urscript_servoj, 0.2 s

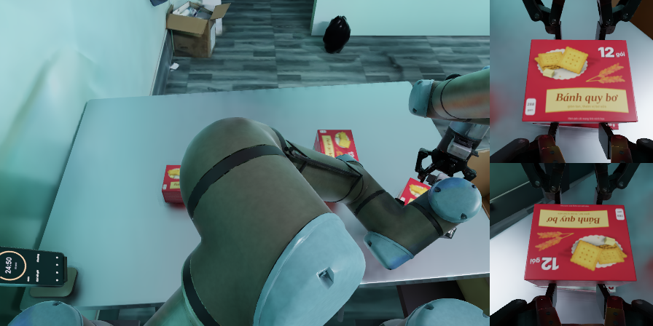R joints -102 -113 -113 -68 99 21, 400 -479 101, -35 24 -90, 56 83 0, 48. L joints -151 -135 -90 -24 101 -203, 306 -413 98, 35 -24 -91, -57 -82 0, 48. Camera -111 8 884, 61 -1 -79, 0 -100 0
servoj([-1.7784, -1.9772, -1.9646, -1.1866, 1.7208, 0.3690]) # right
rq_move(114) # right
servoj([-2.6286, -2.3495, -1.5665, -0.4138, 1.7625, -3.5485]) # left
rq_move(116) # left

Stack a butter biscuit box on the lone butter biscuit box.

servoj([-1.7781, -1.9470, -1.9488, -1.2320, 1.7206, 0.3693]) # right
servoj([-2.6286, -2.3181, -1.5608, -0.4444, 1.7638, -3.5486]) # left
